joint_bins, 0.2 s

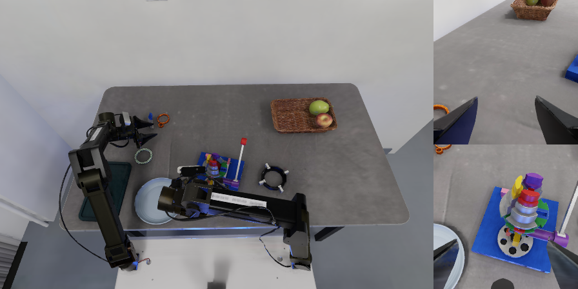R joints 78 106 108 -80 47 73, 205 36 252, 72 -1 -70, -1 -100 1, 84. L joints 15 129 98 -33 69 65, 510 264 118, 36 -87 -33, -92 -38 -1, 54. Camera -121 -34 986, 53 2 -85, -1 -100 -3

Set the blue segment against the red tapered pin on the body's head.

128 128 128 128 128 128 255 133 142 140 142 128 114 161
